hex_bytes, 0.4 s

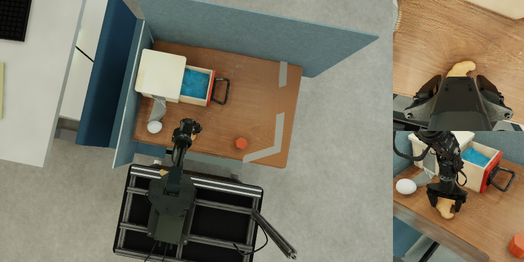R -30 936 65, 0 100 1, 99 0 12, 55. Camera 959, 0 100 7, 100 0 0

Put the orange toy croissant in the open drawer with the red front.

7FD800891800800800000
